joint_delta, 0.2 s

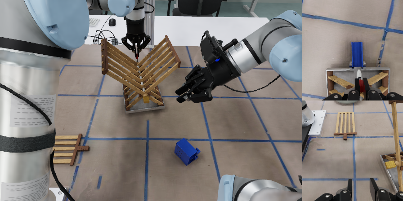R joints 80 -113 133 -98 -46 -105, 322 -104 232, 0 71 -70, 100 0 0, 30. L joints -105 -127 -68 -73 91 -26, 685 53 148, 2 0 -100, 19 -98 0, 9. Camera -88 -10 630, 70 -1 -72, 0 -100 1

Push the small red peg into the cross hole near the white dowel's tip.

R500500500500500500499 L495517468539511496491
